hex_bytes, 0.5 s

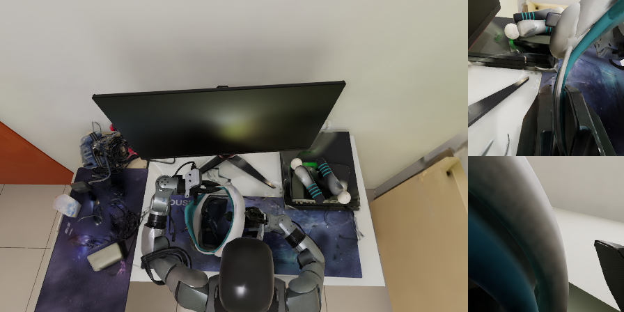R 9 727 172, -58 -81 -5, 81 -58 -4, 65. L -55 826 284, 97 26 5, 6 -4 -100, 8. Camera 1047, 0 90 44, 100 0 0

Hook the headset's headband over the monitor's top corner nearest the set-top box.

7FC7F77FE8147F67F8FFF800801801800800800FFF
